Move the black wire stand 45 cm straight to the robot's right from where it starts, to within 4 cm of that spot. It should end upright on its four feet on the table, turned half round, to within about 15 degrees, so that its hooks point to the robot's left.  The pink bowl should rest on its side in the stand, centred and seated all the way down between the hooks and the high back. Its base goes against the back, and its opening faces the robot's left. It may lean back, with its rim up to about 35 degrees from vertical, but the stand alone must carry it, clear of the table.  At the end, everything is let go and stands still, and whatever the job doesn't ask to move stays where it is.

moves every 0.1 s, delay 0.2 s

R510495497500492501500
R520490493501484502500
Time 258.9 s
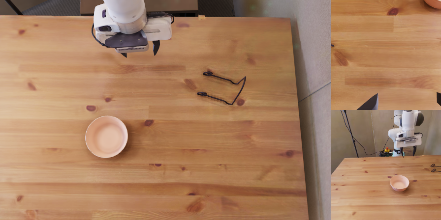C577 R480712346508599489400507496084e475611466

R532484489501479502500
R539479485501478503500
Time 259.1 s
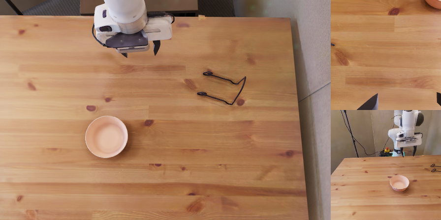C577 R482712346508599489401507491084e475611466

R538479484502479503500
R538478484503480503500
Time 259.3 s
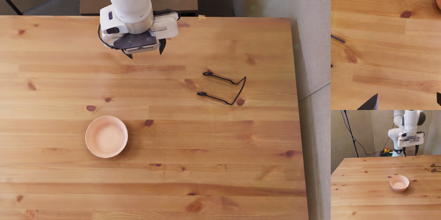C577 R488710344508599489402506480084e475611465

R538479483503480503500
R537479483503480503500
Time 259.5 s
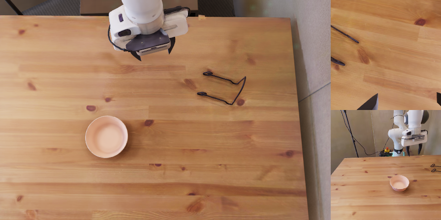C577 R494707342508599490404505471084e475611463

R538480482503480504500
R540481482503479504500
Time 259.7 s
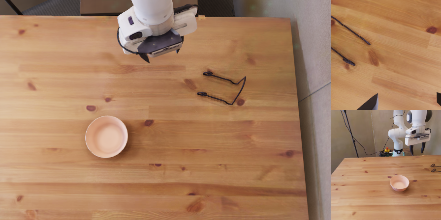C577 R500704340508599491407504462084e475611460

R539482482503480504500
R540484481503480503500
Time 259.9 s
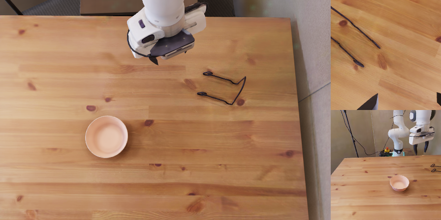C577 R506701338508599492411503454084e476610457

R541486480503480503500
R540487480503480504500
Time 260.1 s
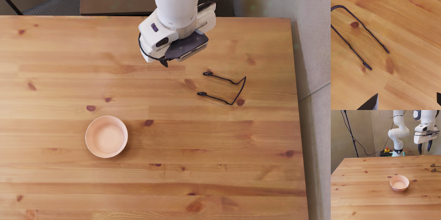C577 R513699336507599493416502446084e476610454

R541489480502480504500
R543490480502480504500
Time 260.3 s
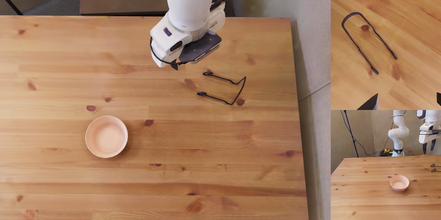C577 R519697334507600494421502438084e477611449

R542491480503480503500
R543492480503480503500
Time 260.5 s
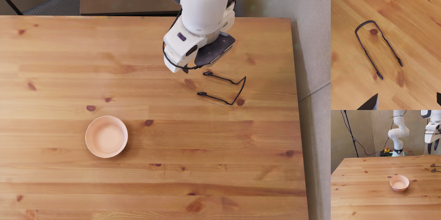C577 R525696331506600495428501431084e478611445

R543493479503480504500
R542495479502480504500
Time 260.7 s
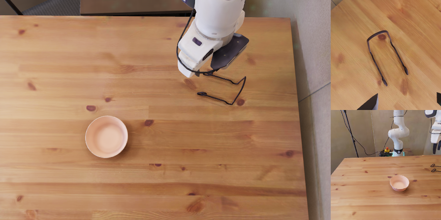C577 R532695329506600496434501425084e480612440

R541496479502481503500
R537496481502482503500
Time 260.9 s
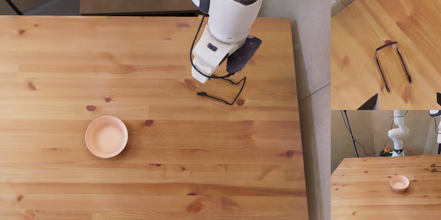C577 R538695327504600497442500419084e481613435

R530496483502485503500
R525496485502487503500
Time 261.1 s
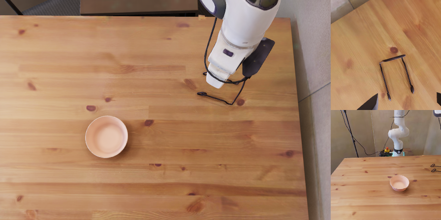C577 R545695325504600497449500414084e483614430

R520495487502489503500
R516495489502489502500
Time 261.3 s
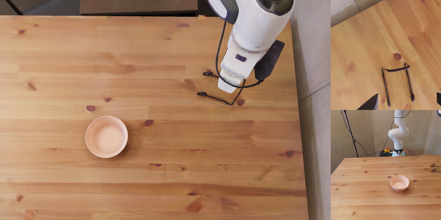C577 R549695323503600498454500411084e484616427

R513495490501489502500
R511495492501489502500
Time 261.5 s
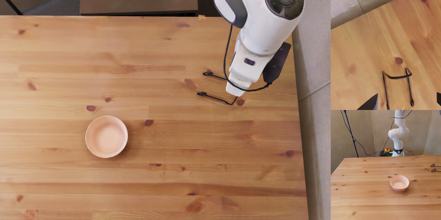C577 R552695322503600499459500409084e485617424

R509495493501489503500
R509495494501489503500
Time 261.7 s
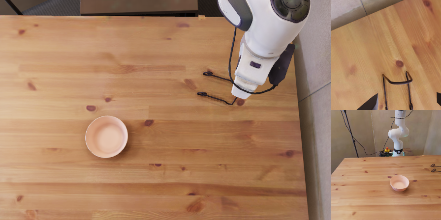C577 R553695321503600499463500407084e486618422

R510495494501490503500
R507495494501492502500
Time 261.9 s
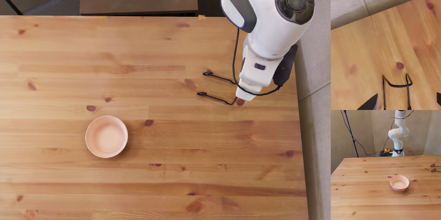C577 R555695321502600499467500406084e487619421

R504496495501473502500
R501496496501453502500
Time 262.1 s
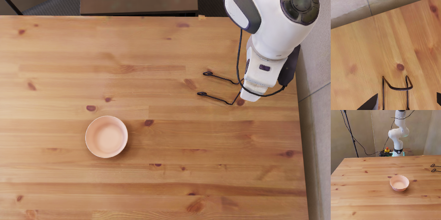C577 R556695320501600499471500404084e487619420

R500496497500438502500
R499495497500432501500
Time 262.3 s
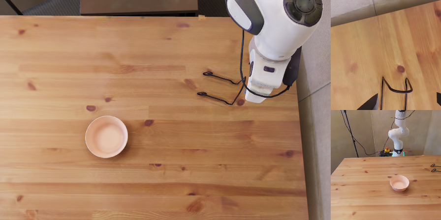C577 R557695320501600500489500401084e487620419

R498495497500429501500
R498495496500428501500
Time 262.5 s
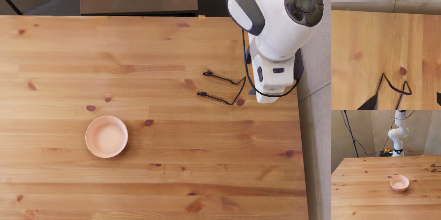C577 R557695320501600500523500403084e487620419

R499496495499427500500
R500497495499427500500
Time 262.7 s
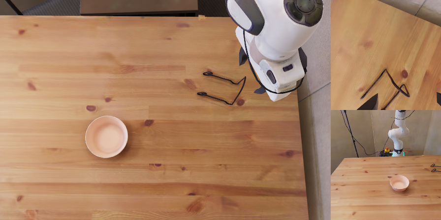C577 R556695320500600501556501417084e487620419

R500497494499448500500
R501497494499470499500
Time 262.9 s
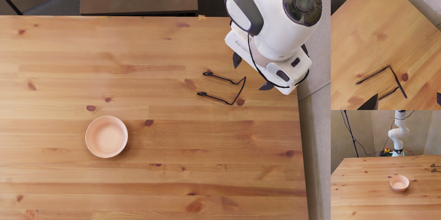C577 R556695321500600501582501443084e486620418

R502497494499486499500
R502497494499493499500
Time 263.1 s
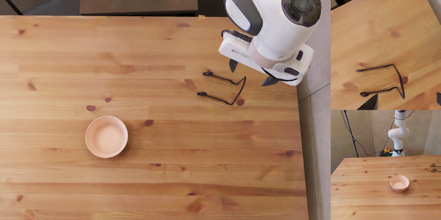C577 R556695321499600502592501461084e486620418

R502497494498495499500
R502497494498497499500
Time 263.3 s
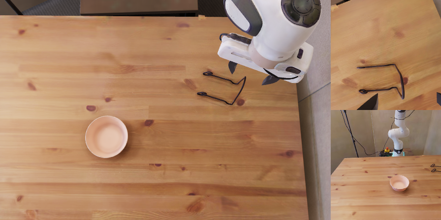C577 R556695321499600502593501464084e486620418

R502497494
R501498496
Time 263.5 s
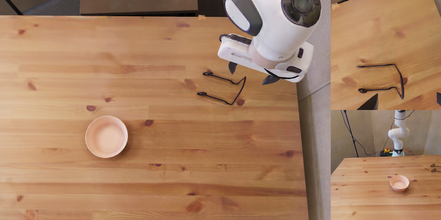C577 R556695320500600501594501466084e486620418

R501499497
hold
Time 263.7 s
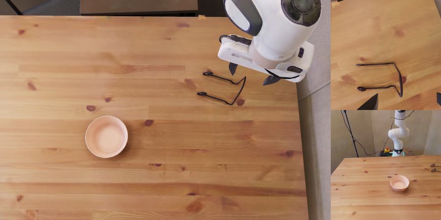C577 R556694319500600500594500467084e486620418

hold
hold
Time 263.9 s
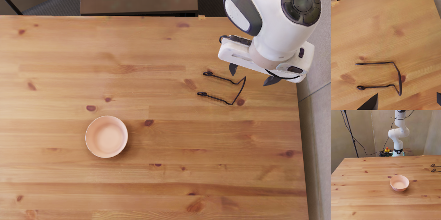C577 R556694319500600500594500467084e486620418

hold
hold
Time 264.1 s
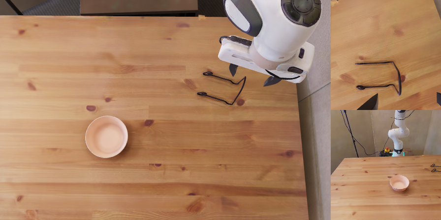C577 R556694319500600500594500467084e486620417

R500509502
R499518504500499500500
R499526506
R497529507
R496527507
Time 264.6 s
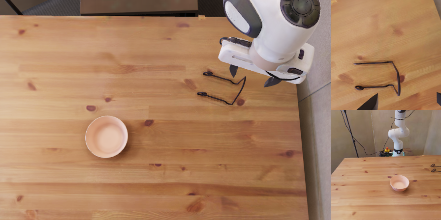C577 R557697319501600500594499467084e486620417

R495523507
R495517506
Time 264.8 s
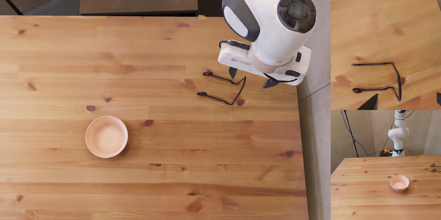C577 R557701319501600500595499468084e486620416

R495514505
R495512505
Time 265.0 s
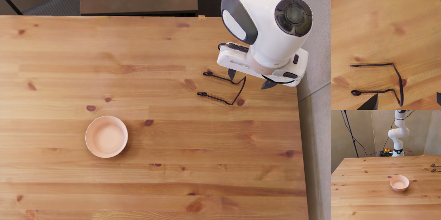C577 R557704320501600500595499468084e486621416

R495512504
R495512504
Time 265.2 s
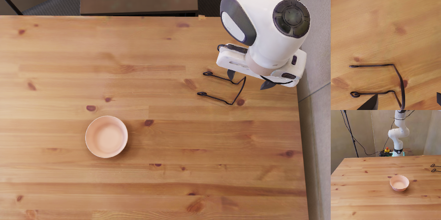C577 R557705320501600500595499468084e486621416

R496513504
R496510504
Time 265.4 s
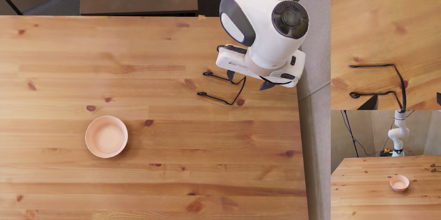C577 R557707320501600500595499468084e486621416

R496507504
R496504504500500501460
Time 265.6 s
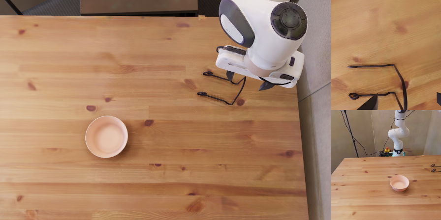C577 R557708320501600500595499469084e486621416

R495503504500501501460
R496502503500501501460
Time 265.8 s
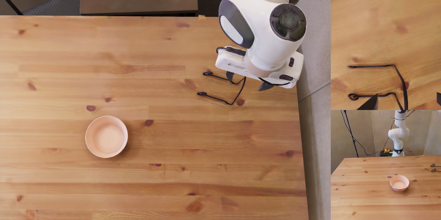C577 R557709320501600500595499469069e486621416

R496501503500501501460
R497500502499501501464
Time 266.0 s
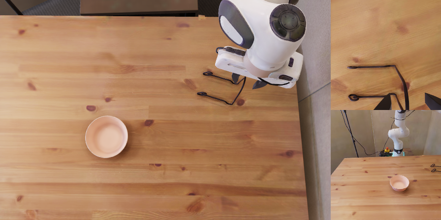C577 R557709320500600501595500469037e486621416

R497498502499501500481
R498498502
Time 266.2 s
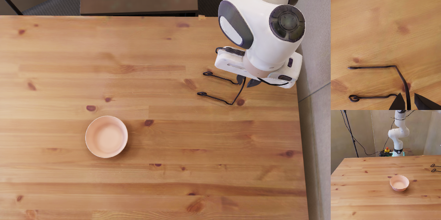C577 R557710320500600501595500469005e486621416

R498498501
R499498501
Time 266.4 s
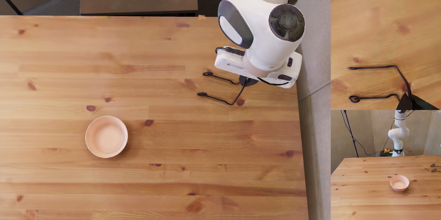C577 R556710321500600500595500469005e486621416

hold
hold
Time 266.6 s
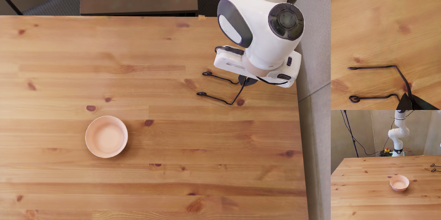C577 R556710321500600500595500469005e485620417

hold
hold
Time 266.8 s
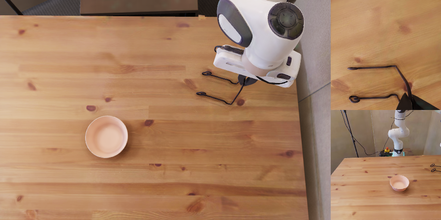C577 R556709321500600500595500468005e485620417

hold
hold
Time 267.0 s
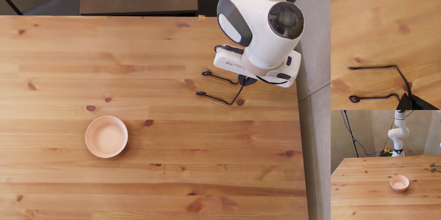C577 R556709321500600500595500468005e485620417

R501489500
R500477501501501500496
R492466501501509500496
R483458502502516500496
R470465503502522501496
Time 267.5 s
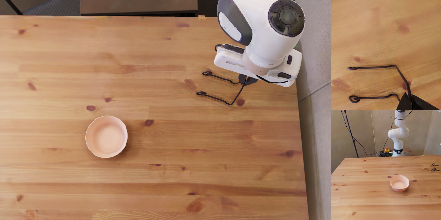C577 R556706320501600498594499466005e485619418

R460475503502525501496
R455488504503526501496
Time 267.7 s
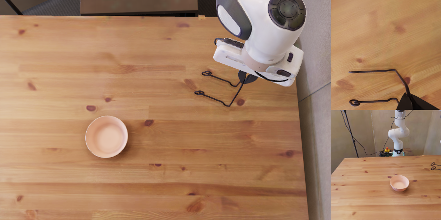C577 R553700320501600498590498456005e484618421

R452497507503527501496
R451501509504527501496
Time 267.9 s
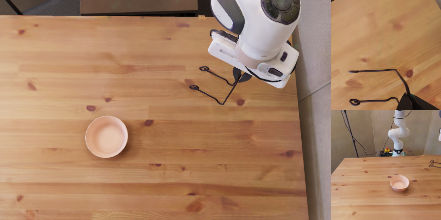C577 R547696319501600497583498444005e483617424

R451501510503527501496
R452500510502527500496
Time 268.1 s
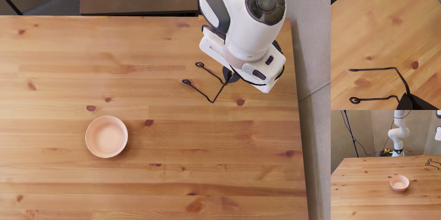C577 R539697319501600498574498433005e482615426

R453499510502527500496
R454499509501527500496
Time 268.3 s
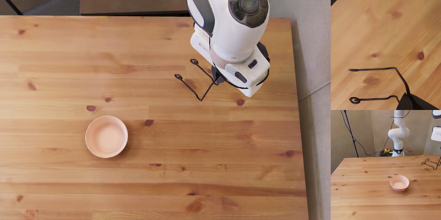C577 R532697319500600499564499423005e480614429

R455500508501527500496
R456500507501527500496
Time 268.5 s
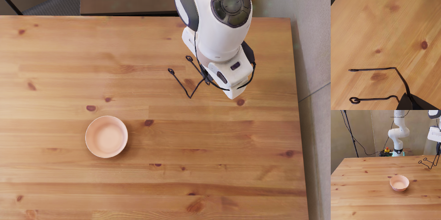C577 R524697320500600500552500415005e479613432

R456500506501527500496
R457500505500527500496
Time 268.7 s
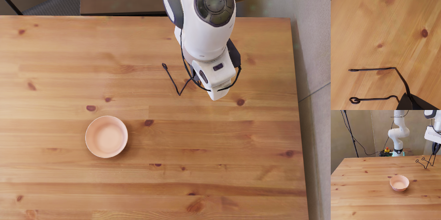C577 R517697321500600500539500408005e478613435

R457500504500527500496
R457500504500527500496
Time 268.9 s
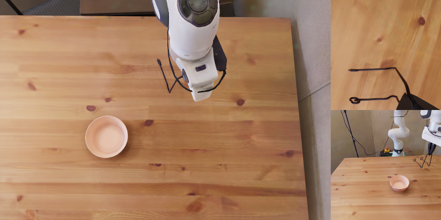C577 R510697321500600500526500403005e478612437

R458501504500527500496
R458501503500527500496
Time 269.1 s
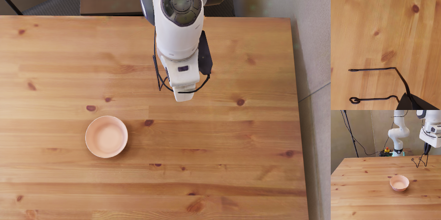C577 R502697322500600500511500401005e477612438

R458501503500527500496
R458500502500527499496
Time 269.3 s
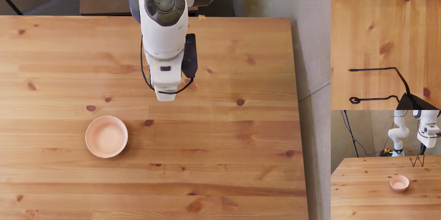C577 R495697322500600500497500400005e476611440

R458500502500526499496
R458500502500526500496
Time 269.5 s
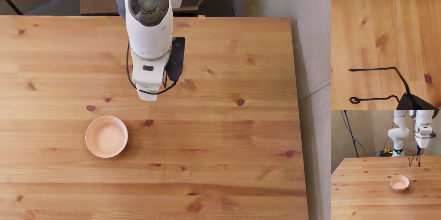C577 R488697322500600500482500402005e475611441

R458500502500527500496
R459500502500527500496
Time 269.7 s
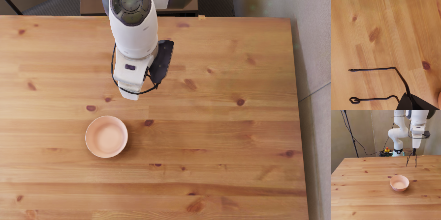C577 R481697323500600500469500405005e475611442

R458500501500527500496
R458500501500526500496
